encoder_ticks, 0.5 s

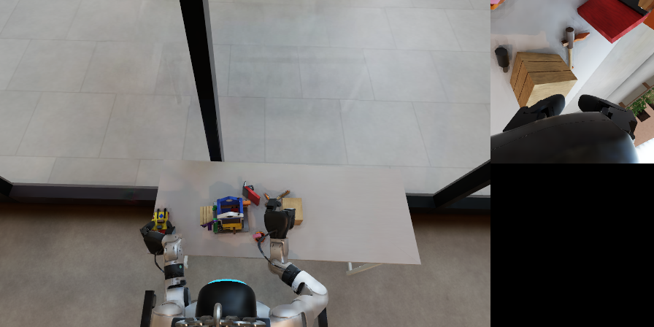R joints -26 -38 60 4 -74 64 -12, 359 -171 119, 68 -32 -66, 72 46 52, 17, tips -20 76 127, -20 98 122, -51 43 53. L joints -18 2 15 12 -14 42 71, 322 266 46, 86 6 -50, -7 100 0, 40, tips 20 55 128, 17 98 126, 47 33 51. Camera 31 -30 1110, 45 -1 -89, 0 -100 2
1748,1613,2734,2088,1202,2774,1909,17,-20,76,127,-20,98,122,-51,43,53,1839,2069,2224,2185,1892,2529,2855,40,20,55,128,17,98,126,47,33,51

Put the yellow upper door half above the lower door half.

1748,1613,2734,2088,1202,2774,1909,23,-20,76,127,-19,98,122,-51,43,53,1795,2082,2229,2289,1903,2469,2844,46,20,56,128,17,98,126,47,33,51
